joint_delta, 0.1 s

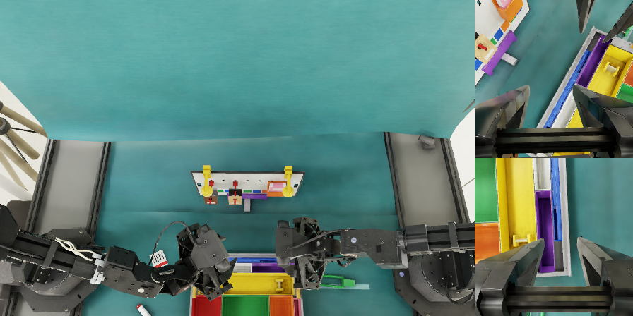R joints -4 -6 43 1 22 -4, 29 -94 109, 4 52 -85, 100 -3 3, 35. L joints -11 -2 32 60 39 -81, 28 39 172, 43 -61 -66, -86 -51 -9, 46. Camera -147 -4 1031, 42 3 -91, 2 -100 -2

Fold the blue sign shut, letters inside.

R526445549470541556501 L475524513578568382499
